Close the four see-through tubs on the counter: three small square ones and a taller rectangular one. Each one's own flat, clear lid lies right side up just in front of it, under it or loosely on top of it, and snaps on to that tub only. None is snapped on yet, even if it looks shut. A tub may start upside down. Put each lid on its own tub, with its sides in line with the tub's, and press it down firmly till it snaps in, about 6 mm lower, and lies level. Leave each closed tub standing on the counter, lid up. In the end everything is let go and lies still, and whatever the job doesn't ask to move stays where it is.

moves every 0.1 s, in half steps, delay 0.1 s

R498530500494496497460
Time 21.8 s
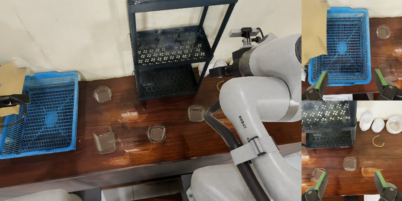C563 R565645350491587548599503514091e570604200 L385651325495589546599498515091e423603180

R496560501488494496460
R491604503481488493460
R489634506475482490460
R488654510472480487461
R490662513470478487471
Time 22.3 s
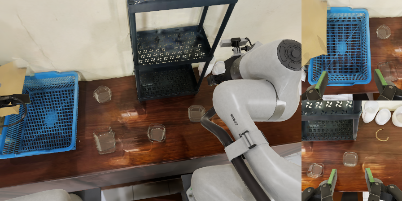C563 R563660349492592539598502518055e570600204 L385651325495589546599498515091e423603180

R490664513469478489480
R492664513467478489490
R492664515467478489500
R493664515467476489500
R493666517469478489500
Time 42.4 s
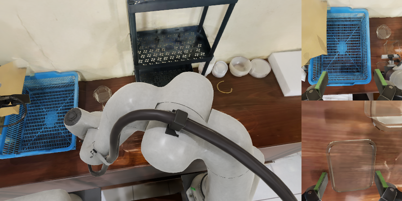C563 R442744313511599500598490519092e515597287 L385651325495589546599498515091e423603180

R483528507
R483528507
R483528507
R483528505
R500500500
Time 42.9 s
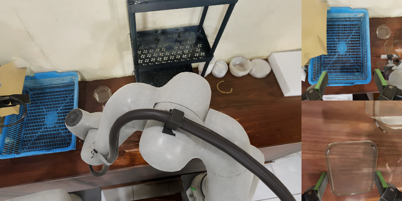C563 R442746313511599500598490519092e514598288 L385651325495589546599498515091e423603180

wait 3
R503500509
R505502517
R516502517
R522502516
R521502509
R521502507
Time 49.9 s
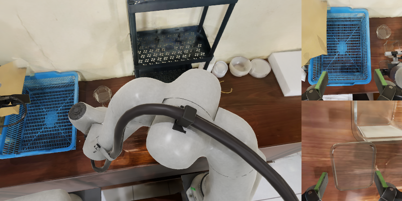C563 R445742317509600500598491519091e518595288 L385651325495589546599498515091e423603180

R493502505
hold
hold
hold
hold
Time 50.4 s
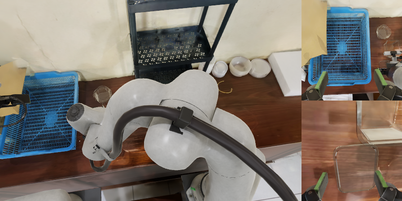C563 R443742318509600502598491518091e517596288 L385651325495589546599498515091e423603180

R504498501
R504498499
R502498498
R502498498
R502498498
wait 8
R502500500
R502504500
R502508500
R502512500
R502514500
R502518500
R502522500
R500524500
R500524502
R498524502
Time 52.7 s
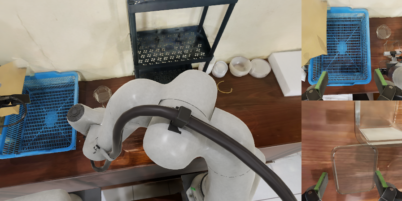C563 R444744318511599502598489519091e517597288 L385651325495589546599498515091e423603180

R495524503
R493524505
R491524507
R491524507
R489526506
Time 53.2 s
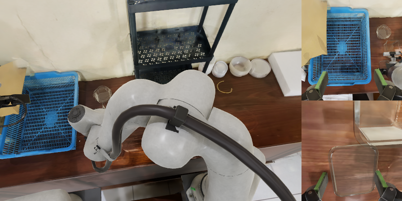C563 R445745317511599501597489519091e516597289 L385651325495589546599498515091e423603180

R489526506
R489526506
R500500500500500500500
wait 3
R510502500500500502500
R518502501499498504500
R532502503
R542502505
R539502506
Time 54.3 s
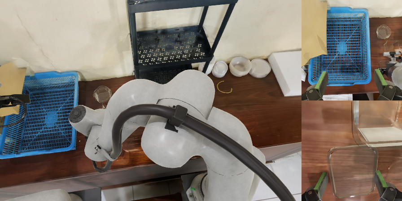C563 R446746317511599501597489519091e516598289 L385651325495589546599498515091e423603180

R539502506
R536504506
R532504505
R528504504499496506500
R524506504499496508500
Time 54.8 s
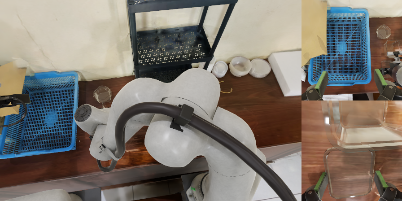C563 R451746318511599501598489519091e518596289 L385651325495589546599498515091e423603180

R522506504498496510500
R520508503496498512500
R518508501496498512500
R516508499496498514500
R513510496496498514500
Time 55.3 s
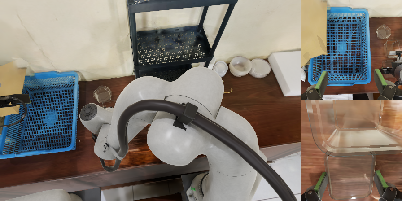C563 R452747320507600501598492520091e519595290 L385651325495589546599498515091e423603180

R511510494496500514500
R509510493494500509500
R508512491495500507500
R507512493495498505479
R507510493497498506479
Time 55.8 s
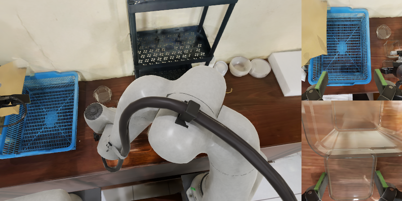C563 R452747320503600500598497520090e520595290 L385651325495589546599498515091e423603180

R509512493497500504481
R518524491496500501491
R520530489
R518528491
R517528493
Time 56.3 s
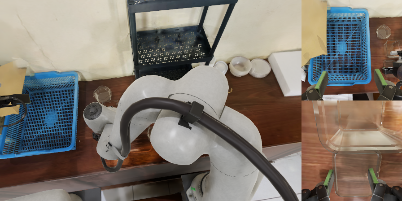C563 R451745320502600501598498520070e521594290 L385651325495589546599498515091e423603180

R517528493
R517528493
R517528493
R517528493
R517528493
R517528493
R517528493
R517528493
R517528493
R517528493
R517528493
R517528493
R517516493494500501522
R515504492494500499522
R513496496497504495519
R502488500498504489510
R496486501500506490500
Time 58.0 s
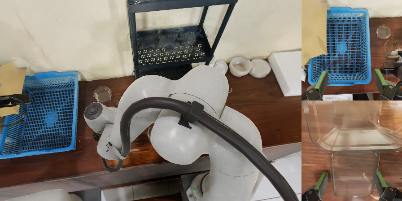C563 R453745320504600500598496520091e521594290 L385651325495589546599498515091e423603180

R489486502500506490500
R489492502501506492500
R493496503501506494500
R495502503500506498500
R497504504
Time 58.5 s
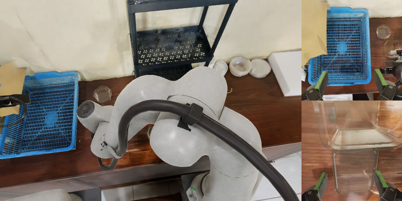C563 R452743320510600500598491518092e521594289 L385651325495589546599498515091e423603180

R499506504
R500506502
R498506500
R496506499
R496504497
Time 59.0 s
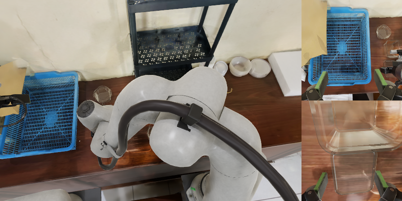C563 R452743320510600500598490517092e521594289 L385651325495589546599498515091e423603180

R496504499
hold
hold
hold
hold
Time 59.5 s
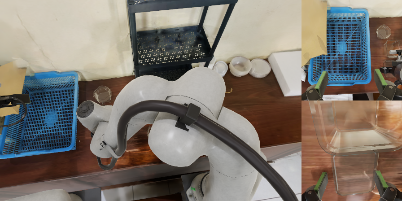C563 R452744320510599500598490516092e520595289 L385651325495589546599498515091e423603180

hold
R503502494
R504504490
R507506485
R506508487
R508510491
R507512493
R507514497
R507514497
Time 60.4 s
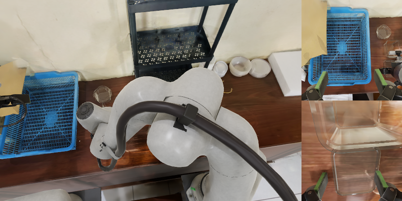C563 R452745319510599499598490516092e519595289 L385651325495589546599498515091e423603180

R507514497
R505514497
R505514497
R505518497
R505522497
R500500500
hold
R500498500
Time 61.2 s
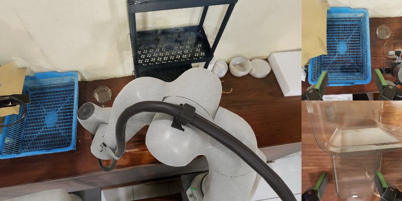C563 R451746319510599500598490516092e519596289 L385651325495589546599498515091e423603180

R500496498
hold
R514496498
R527496498
R542496501
R554498503
R555496501
R557498501
R553498500
R551498500
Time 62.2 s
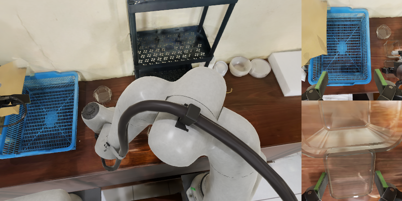C563 R456746320510600500598490515092e520594289 L385651325495589546599498515091e423603180

R542498501
R538498500500496502500
R536500500499496504500
R533502499499496506500
R533502499499496508500
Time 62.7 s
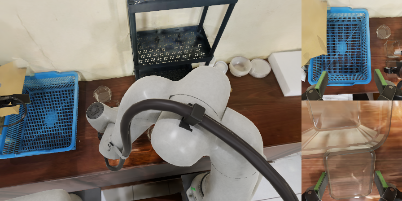C563 R459746320508600500599492513092e522593289 L385651325495589546599498515091e423603180

R531502499499496508500
R529504497497496508500
R527504494497496508500
R525504494497496508500
R524506492497496506500
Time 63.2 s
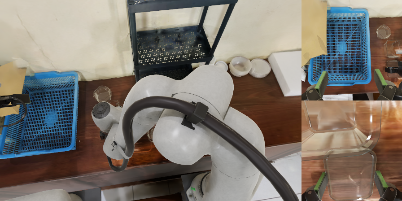C563 R460747321504600500599496513092e523593289 L385651325495589546599498515091e423603180

R522506491497496504500
R522506491
R522506491
R522506491
R522506491
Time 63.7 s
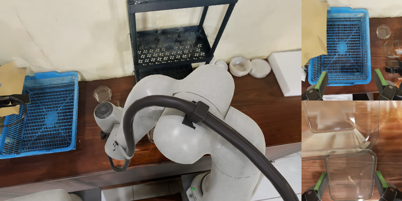C563 R460747321502600500599498513092e523593290 L385651325495589546599498515091e423603180

R522506491496494499500
R522506491496494499500
R522506491
R522504491
R522504491
R520504491
R518504491
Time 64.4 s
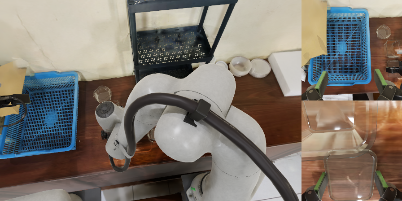C563 R460747321501600499599499515092e524593290 L385651325495589546599498515091e423603180

R514504490
R511504492
R507504493
R505504495
R503504496
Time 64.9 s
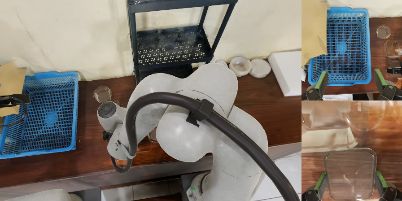C563 R462747320501600499599499516092e525592290 L385651325495589546599498515091e423603180

R503504496
R503504496
R499506496500500502500
R497506495
R497506495499500504479
R497506495498500502479
R497506495498500502480
R494508497500502502481
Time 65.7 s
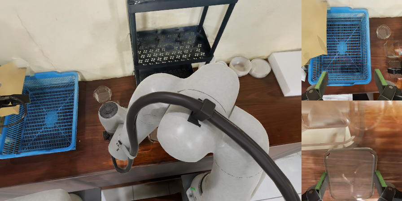C563 R462747320500600499599500516089e525592290 L385651325495589546599498515091e423603180

R494508497500502500481
R494508497500502500481
R494508497
R494508497
R494508497
R494508497
R494508497
R494508497
R494508497
R494508497
R494508497
R494508497
R494508497
R494508497
R499484494
R506458489502502498490
R507426485
R503392484
R489354504
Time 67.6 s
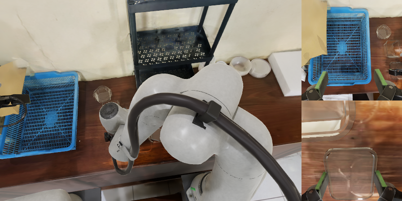C563 R465745317502600497599499515089e528590288 L385651325495589546599498515091e423603180

R483328519506500503490
R467356568505498505490
R450392607505496505490
R433436641503496505490
R418468659
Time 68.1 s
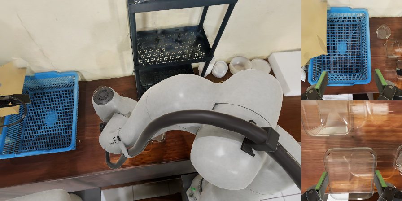C563 R463724324501600499599499517089e538583279 L385651325495589546599498515091e423603180

R414492654
R416504644502496500490
R427518614
R439526587
R454520559
